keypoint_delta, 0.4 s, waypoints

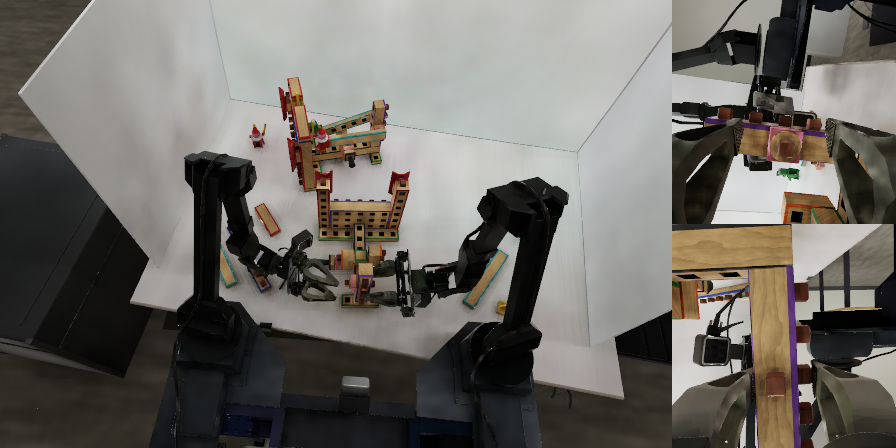R 76 867 336, -97 26 0, -1 -5 -100, 43. L -1 861 325, 91 3 -41, -9 99 -13, 61. Camera 996, 1 87 50, 100 -1 0

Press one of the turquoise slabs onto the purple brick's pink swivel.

R502501496500502458501505544 L446480545429552449497567466
